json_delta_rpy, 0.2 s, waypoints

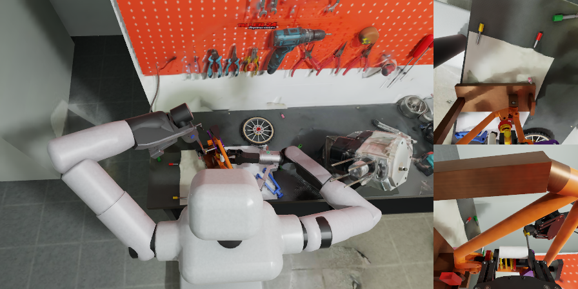R 346 -19 180, 13 99 -5, 9 4 99, 45. L 354 69 216, 3 -27 -96, 95 31 -6, 11. Camera -117 42 1152, 47 -3 -88, -5 -100 1

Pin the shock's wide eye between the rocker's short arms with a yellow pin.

{"right": {"position": {"x": -0.3, "y": 0.1, "z": 0.2}, "rotation": {"roll": -0.1, "pitch": 0.0, "yaw": 0.0}, "grip": 0.44}, "left": {"position": {"x": 1.8, "y": -2.2, "z": 0.0}, "rotation": {"roll": 0.1, "pitch": -0.1, "yaw": 0.0}, "grip": 0.00}}
